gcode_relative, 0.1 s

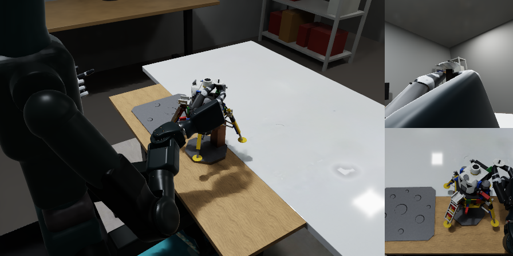R 469 -113 299, 69 43 59, 60 -79 -12, 9, tips -31 67 212, -23 95 205, -28 67 143, -46 80 131, -69 90 130. L 183 285 260, 67 -36 65, 73 47 -49, 68, tips 2 46 219, -3 132 213, 16 74 153, 34 84 140, 58 94 142. Camera -34 -789 747, 42 69 -58, 85 -52 -1

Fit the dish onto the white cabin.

T1 G91 G1 X-0.1 Y0.3 Z-0.8 A0.0 B-0.6 C1.3 S0.0
T2 G91 G1 X0.0 Y0.0 Z0.0 A0.0 B0.0 C0.0 S72.7
